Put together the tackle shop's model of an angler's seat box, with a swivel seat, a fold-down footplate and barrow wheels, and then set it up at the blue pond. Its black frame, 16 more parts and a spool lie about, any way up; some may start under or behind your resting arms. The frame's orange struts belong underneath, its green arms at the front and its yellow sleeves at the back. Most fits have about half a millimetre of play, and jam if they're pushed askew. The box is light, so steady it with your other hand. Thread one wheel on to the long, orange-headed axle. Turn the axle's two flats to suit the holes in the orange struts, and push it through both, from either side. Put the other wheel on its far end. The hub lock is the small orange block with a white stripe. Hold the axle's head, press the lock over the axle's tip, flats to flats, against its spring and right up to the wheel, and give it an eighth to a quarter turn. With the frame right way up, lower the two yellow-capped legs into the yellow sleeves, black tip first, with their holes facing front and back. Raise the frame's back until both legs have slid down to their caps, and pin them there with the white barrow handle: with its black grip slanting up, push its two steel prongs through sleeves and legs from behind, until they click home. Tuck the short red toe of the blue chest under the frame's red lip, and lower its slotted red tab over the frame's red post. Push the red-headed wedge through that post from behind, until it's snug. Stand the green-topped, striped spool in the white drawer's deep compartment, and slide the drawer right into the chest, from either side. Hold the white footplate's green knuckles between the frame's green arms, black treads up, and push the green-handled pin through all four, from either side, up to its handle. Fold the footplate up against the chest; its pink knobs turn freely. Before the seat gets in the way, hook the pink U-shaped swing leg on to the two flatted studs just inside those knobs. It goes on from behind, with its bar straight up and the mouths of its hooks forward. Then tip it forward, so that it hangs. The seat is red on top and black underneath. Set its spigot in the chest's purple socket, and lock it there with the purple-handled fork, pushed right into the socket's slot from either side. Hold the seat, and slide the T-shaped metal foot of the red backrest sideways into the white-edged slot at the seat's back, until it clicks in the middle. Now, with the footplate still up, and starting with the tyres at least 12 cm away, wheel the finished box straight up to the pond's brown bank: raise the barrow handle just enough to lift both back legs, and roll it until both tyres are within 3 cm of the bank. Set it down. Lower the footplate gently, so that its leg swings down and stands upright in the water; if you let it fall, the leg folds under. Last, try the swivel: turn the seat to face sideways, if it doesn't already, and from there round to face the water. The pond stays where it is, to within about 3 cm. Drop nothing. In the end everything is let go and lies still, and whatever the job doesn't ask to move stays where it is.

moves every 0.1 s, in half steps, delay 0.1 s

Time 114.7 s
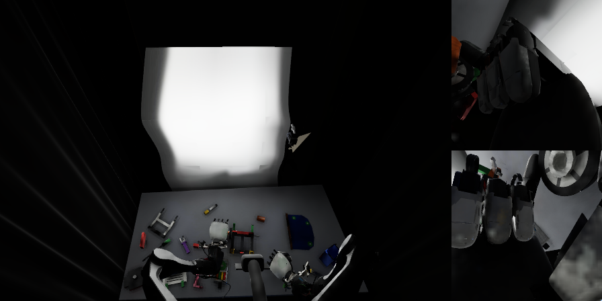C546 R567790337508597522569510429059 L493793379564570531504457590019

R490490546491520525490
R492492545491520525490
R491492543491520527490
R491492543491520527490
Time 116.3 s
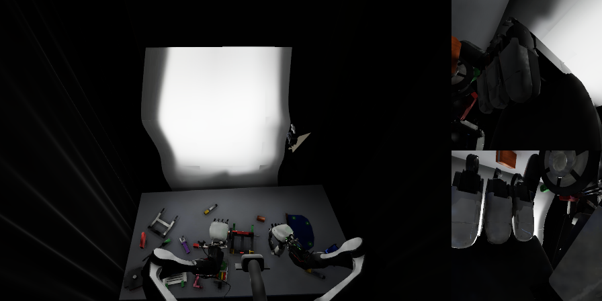C546 R556789362439579500511508401059 L493793379564570531504457590019

R490500533487520528490
R488502533487518528490
R485504530485516527490
R485506527487516526490
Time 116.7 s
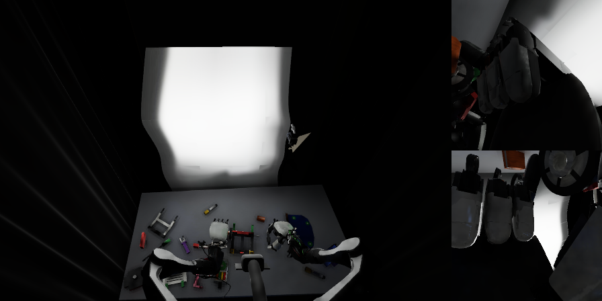C546 R553789368422562502495496400059 L493793379564570531504457590019

R491504517492510516490
R489506509497504505490
R484506505
R481506505
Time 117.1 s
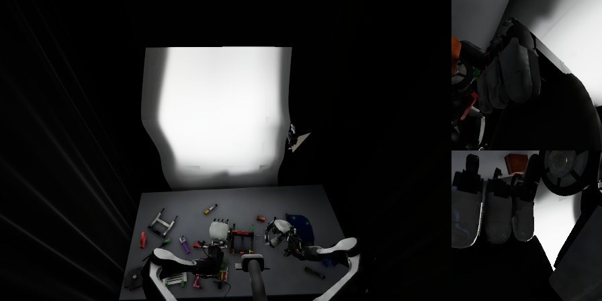C546 R552790371416554504489490401059 L493793379564570531504457590019

R482506504502500503490
R485506504
R487506506500500503490
R488506504
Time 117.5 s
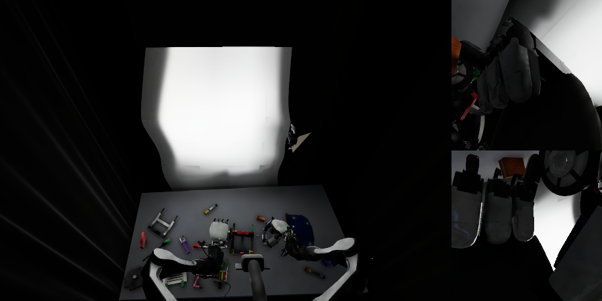C546 R548792372415553504489490401059 L493793379564570531504457590019

R492502503
hold
hold
hold
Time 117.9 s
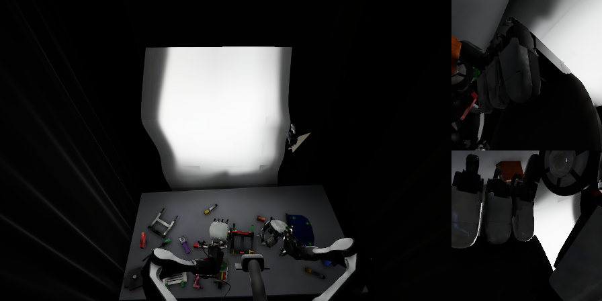C546 R547793372415553503489489401059 L493793379564570531504457590019

hold
R496502501501502502490
R491504502502502503490
R486504498
R483504495
R486502496
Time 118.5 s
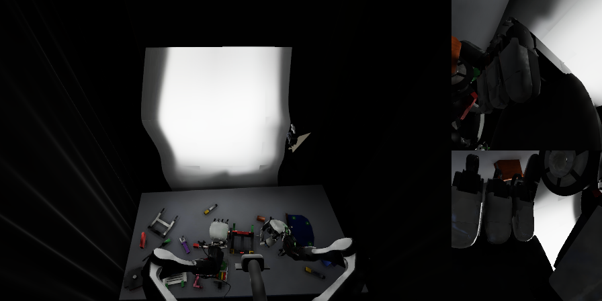C546 R546793373415552505488490401059 L493793379564570531504457590019

R486500498
R487500500
R484500500
R484500500
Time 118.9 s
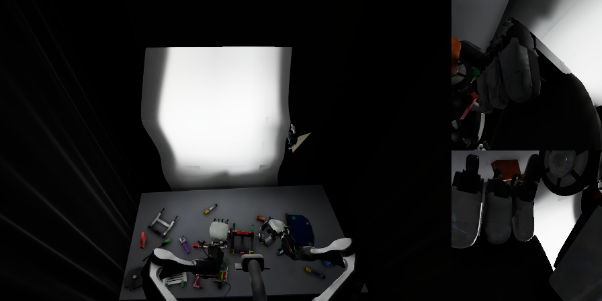C546 R544793373415552506488491401059 L493793379564570531504457590019

R486500498
R490500497
R496500498
hold
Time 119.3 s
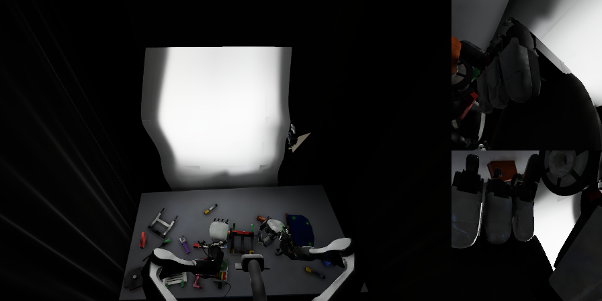C546 R543793374415552506488491401059 L493793379564570531504457590019

hold
R492500499
R484500500
R480500501
R479500499
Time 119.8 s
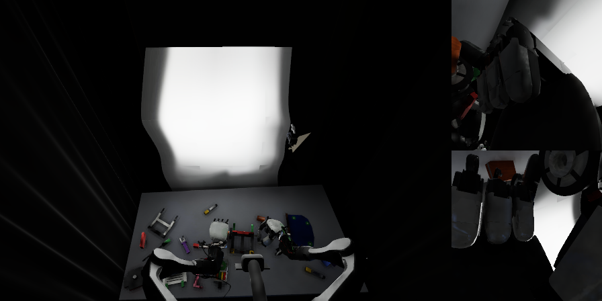C546 R542793374415552506488491401059 L493793379564570531504457590019

R480500501
R480500501
R486500498
R493500498
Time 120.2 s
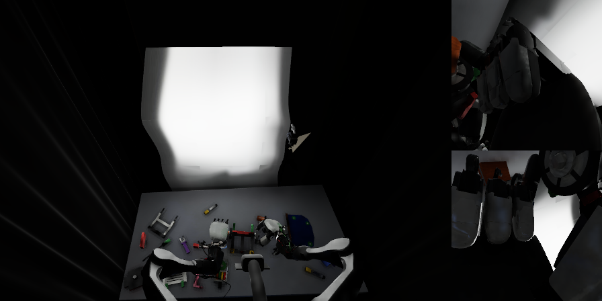C546 R539793374415552506488491401059 L493793379564570531503457590019

hold
hold
hold
R499500498498500501519
R499500498498500501519
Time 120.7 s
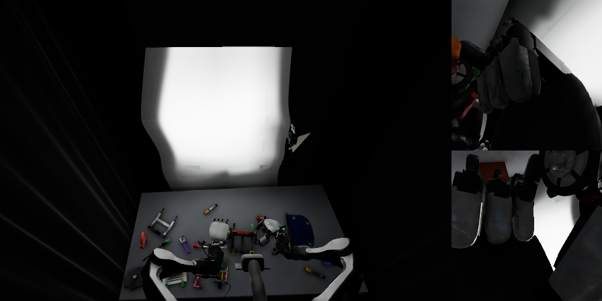C546 R538793374415552506488491401059 L493793379564570531503457590019

R499500498500498500515
R500500500500500500509
R500500500500500500507
R500500500500500500505
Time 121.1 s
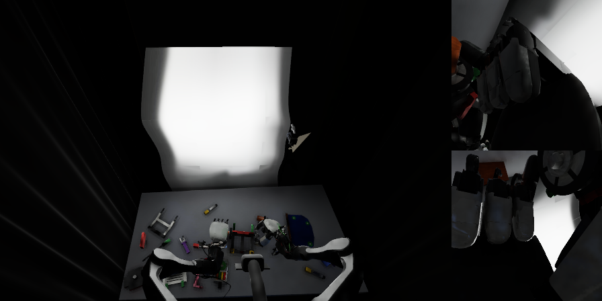C546 R538793374415552506488491401066 L493793379564570531504457590019

R500500500500500500505
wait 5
R524474501502502493500
R547446504506504488500
R549444523510510477500
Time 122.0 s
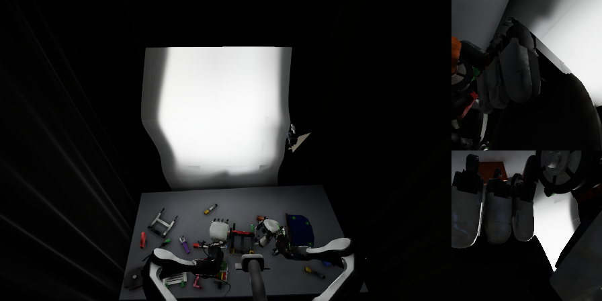C546 R539791373416554505488491401067 L493793379564570531504457590019

R542458541512514467500
R520472551511514469493
R501484550506512469493
R495492552501510469486
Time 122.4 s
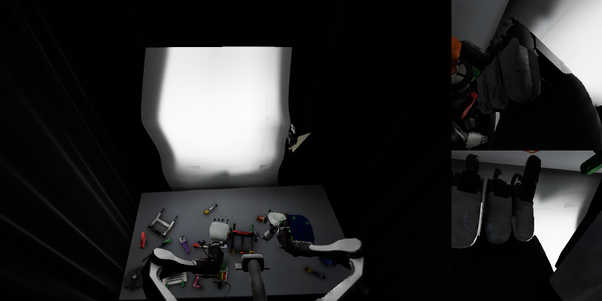C546 R548785380433572516479502402067 L493793379564570531504457590019

R488496553498510468488
R491494556495510468482
R491494556492508471487
R488496553489508473482
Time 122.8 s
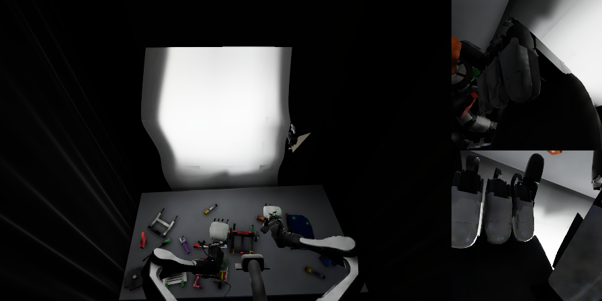C546 R549785389455588516475505403050 L493793379564570531504457590019

R492498547489508476488
R489498537492506483493
R489508524495504491500
R494516515495502494500
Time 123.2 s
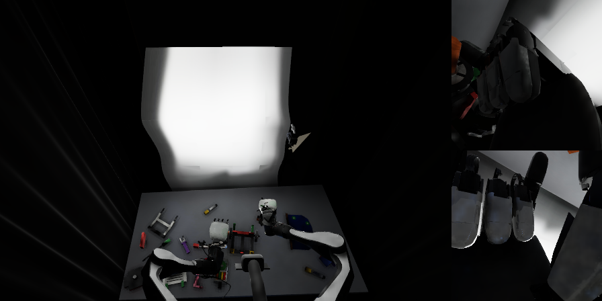C546 R548785396470595511472502404036 L493793379564570531504457590019

R497518510496502495500
R500516510498502497500
R502516509496500495500
R503518508496500495500
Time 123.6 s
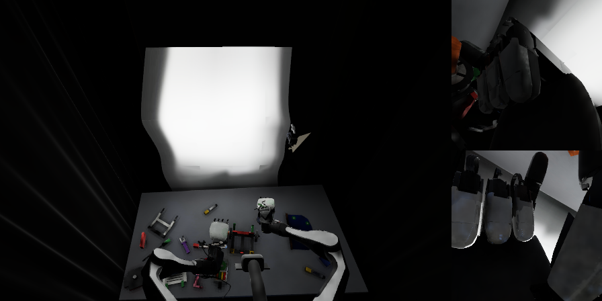C546 R548787399472596510471501404035 L493793379564570531504457590019

R502518506496502495500
R502512503
R500506500
hold
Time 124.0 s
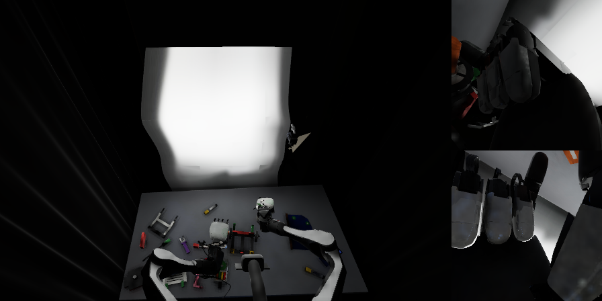C546 R548789400474596508470500405035 L493793379564570531504457590019

R503502500
R503502500
R503502500
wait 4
R501514502
R501522502
R500526500
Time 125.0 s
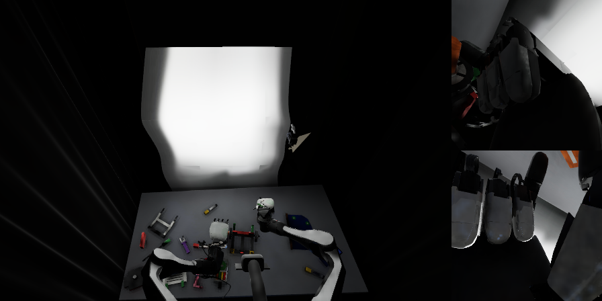C546 R548791400475597508470500405035 L493793379564570531504457590019

R497520500
R497516500
R498514501
R498516501
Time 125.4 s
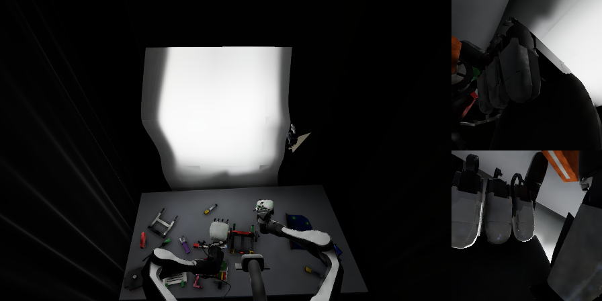C546 R548794399475597507470499405035 L493793379564570531504457590019

R498516501
R498512501
R498506501
hold
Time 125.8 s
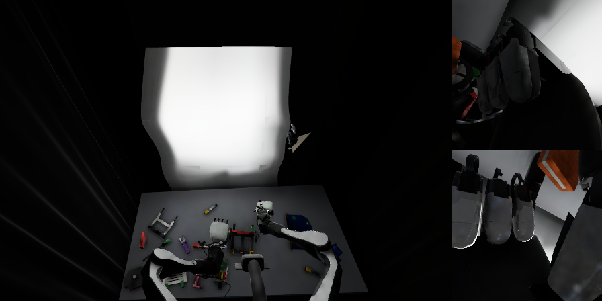C546 R548797400475597507470499405035 L493793379564570531504457590019

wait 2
R498500501501500502491
R498500501500500500491
R498500501500500500469
R498500501500500500474
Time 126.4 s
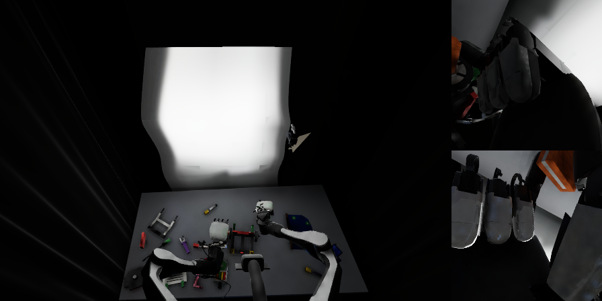C546 R548797400475597508470500405023 L493793379564570531504457590019

R497500500500500500486
R498500501500500500489
R498500501500500500489
R500500500500500500489
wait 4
R501466489507498499490
R503434478514494499490
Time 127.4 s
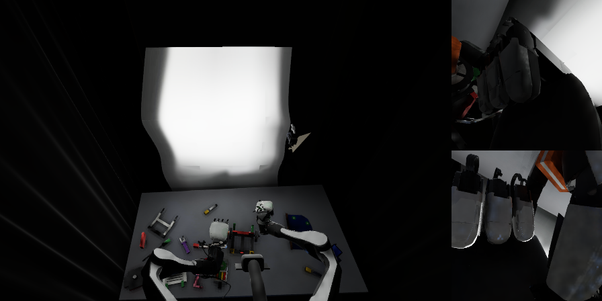C546 R548797400475597508470500405015 L493793379564570531504457590019

R512450454523490497490
R525482435529488495490
R527506438517492492490
R525516432515490490490
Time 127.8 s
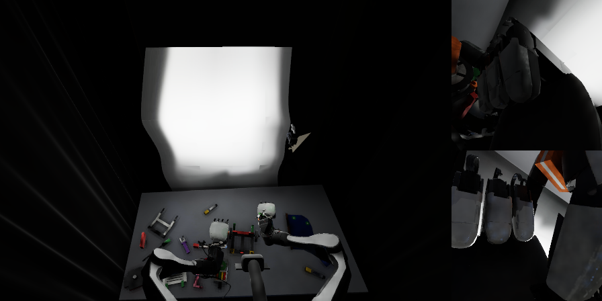C546 R549789392476594522476517404015 L493793379564570531504457590019

R519508437525488493490
R521510445518492494490
R521516445513494494490
R515508455516492495490
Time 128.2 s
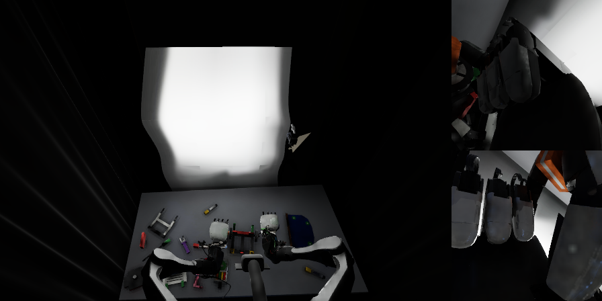C546 R552791382477592533483530406015 L493793379564570531504457590019

R514506456516492495490
R510510461512494496490
R507506474508496497490
R495506481
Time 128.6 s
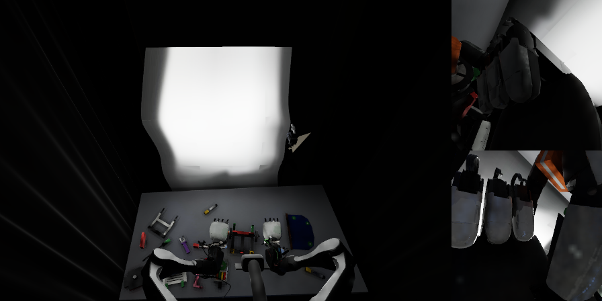C546 R555792376479588541488540409015 L493793379564570531504457590019

R487504487503498500490
R484502490
R483504488502498499490
R486504488
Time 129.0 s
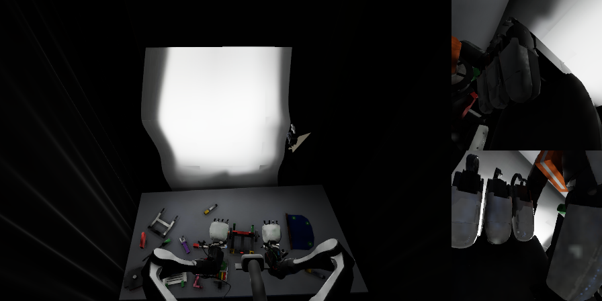C546 R553793374478588543489542410015 L493793379564570531504457590019

R484504490503498500490
R489502493
R495502494
hold
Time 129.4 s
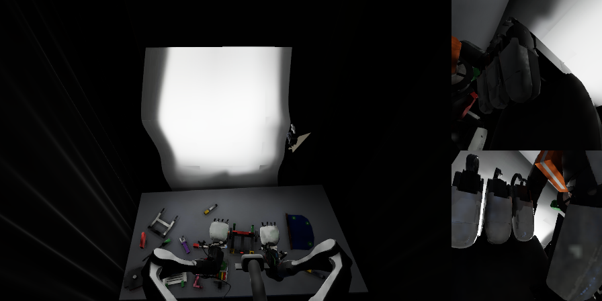C546 R551793372478587544490543410015 L493793379564570531504457590019

hold
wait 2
R495500504
R492498506502502499490
R487498506
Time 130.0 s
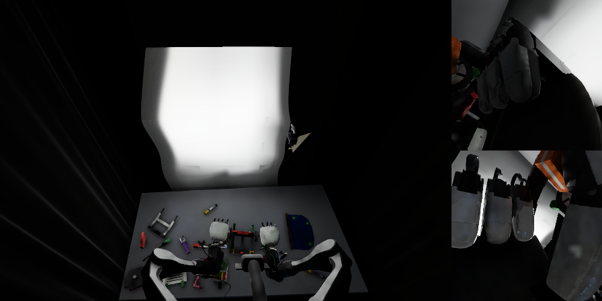C546 R551793372479587544490543410015 L493793379564570531504457590019

R480498503
R481500502
R485500504
R488500504
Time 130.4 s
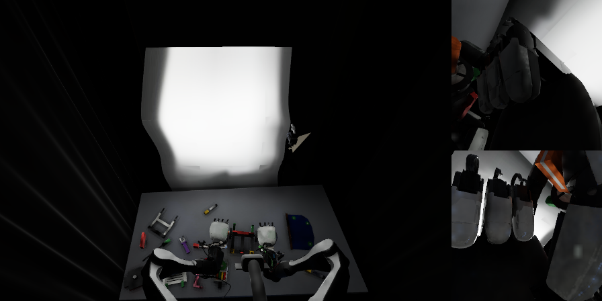C546 R548793372479587544490543410015 L493793379564570531504457590019

R492500503
R496500501
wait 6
R494500502
R488500501
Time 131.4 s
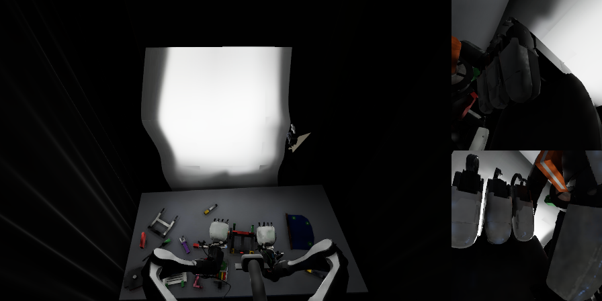C546 R546793372479587544490543410015 L493793379564570531504457590019

R484500502
R484500502
R480500503
R480500501
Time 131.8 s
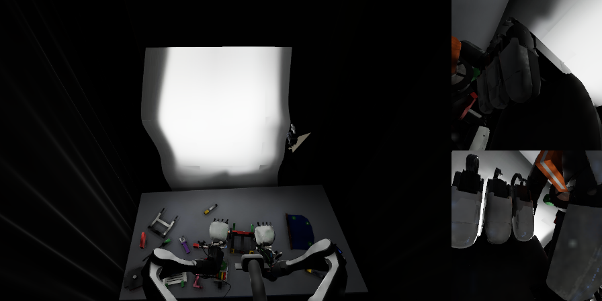C546 R545793373481587544489543410015 L493793379564570532503457590019

R483500498
R486500498
R487500500
R489500499
R489500499
R489500499
R490500500
R492500499
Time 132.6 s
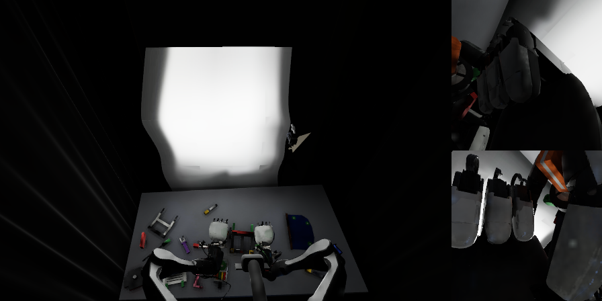C546 R545793373481587545489543411015 L493793379564570532503457590019

R494500499
R496500501 L504500499
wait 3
R495500497484500502490
R496500495471500502490
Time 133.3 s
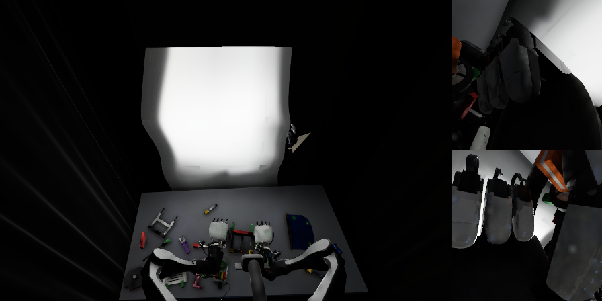C546 R544793373480588543489542410015 L492793379563570532503457590019

R498498497462498504490
R499496498462498504490
R500496500464500506490
R501498502464500506490
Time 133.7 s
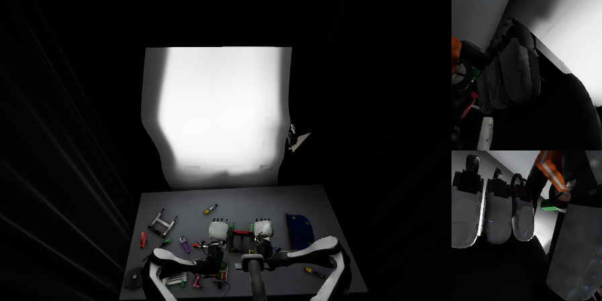C546 R544793373479595522488520403015 L492793379563570532503457590019

R501498502464500506490
R501498502462500507490
R501498502463502509490
R500498503463502509490
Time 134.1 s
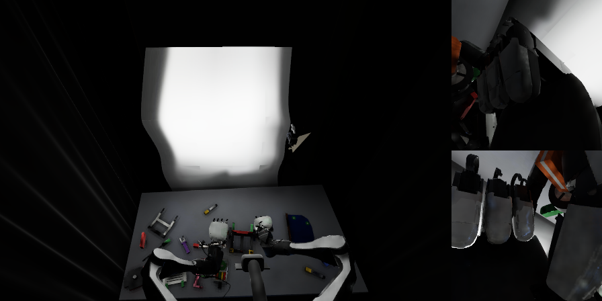C546 R544793373476597498489495401015 L492793379563570532503457590019

R500498503464502506490
R498498501465504507490
R497500502479504506490
R497500502491504505490
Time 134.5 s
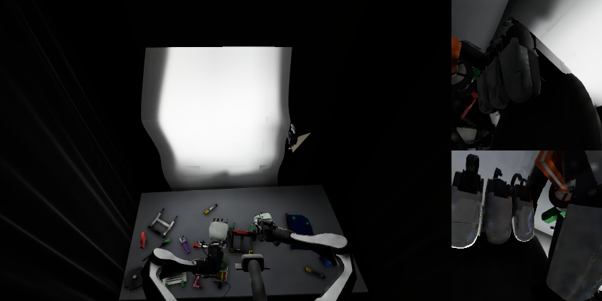C546 R544793373474594477490474404015 L493793379563571532503457590019

hold
hold
R498502497
R498502497
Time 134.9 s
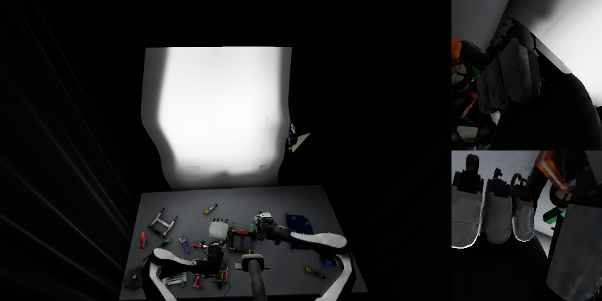C546 R544793373473593475489471405015 L493793379564570532503457590019

R498500497
hold
hold
hold
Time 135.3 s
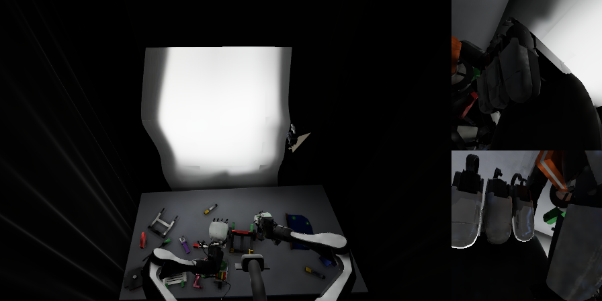C546 R544793373472593474489470405015 L493793379564570532503457590019

R500500497500500500536
R499500498500500500536
R499500498500500500529
R514502499501502494517 L494500502
R520504499501504494511 L492500503
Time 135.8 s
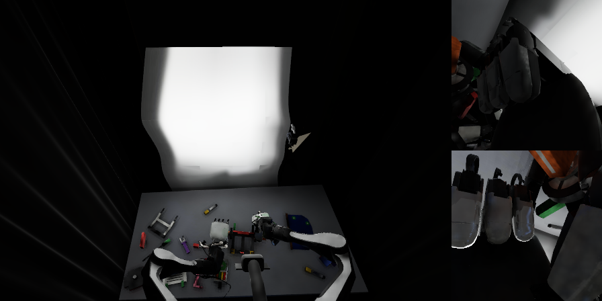C546 R541793373470592474491470405034 L494793379564570531504457590019

R516502500500502497508 L492500503
R511502501500502497506 L492500503
R510500503500502497505 L494500502
R506500501502500499505 L494500502
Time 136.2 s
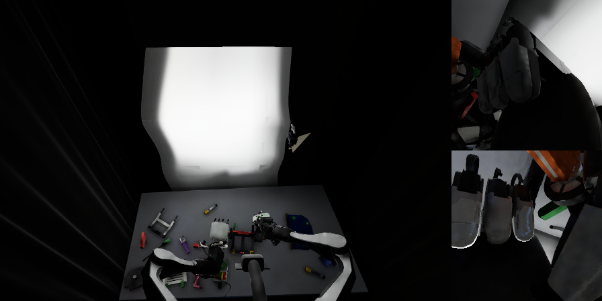C546 R542793373470592474490470405040 L494793379564570531504457590019

L494500502
L494500502
L496500501
L496500501
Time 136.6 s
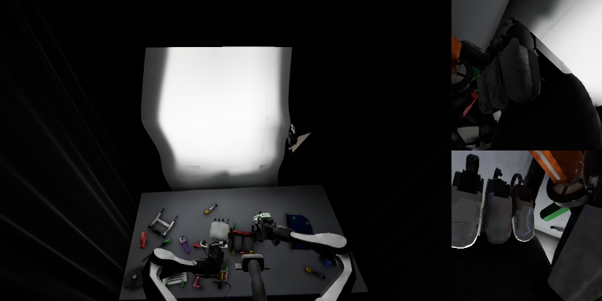C546 R543793373471592475489470405041 L494793379564570531504457590019

L496500501
L497500502
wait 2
R507492505513500497500
R515482509528500496500
R523476507535498493500
R528476506535500493500
R519488508519500495500
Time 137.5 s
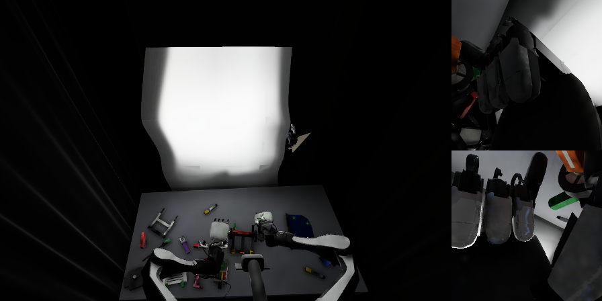C546 R544789376472596493489490401041 L494793379564570531504457590019

R512500509505500496500
R504500512
R504496512
R503494513
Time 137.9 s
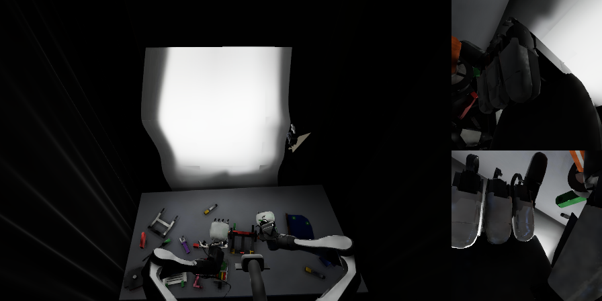C546 R546788377474597498489495401041 L494793379564570531504457590019

R500494513
R501496514
R502496516
R499494506
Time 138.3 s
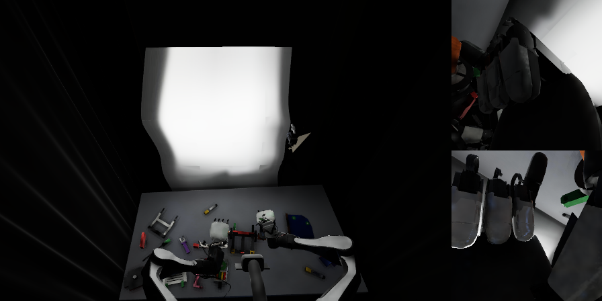C546 R547788379474597498489495401041 L494793379564570531504457590019

R498492497
R495492491
R498494494
R498496497
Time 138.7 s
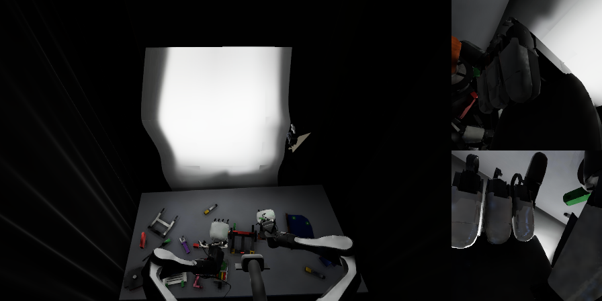C546 R547787379474597498489495401041 L494793379564570531504457590019

hold
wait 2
R501502507
R503506510
R502506509
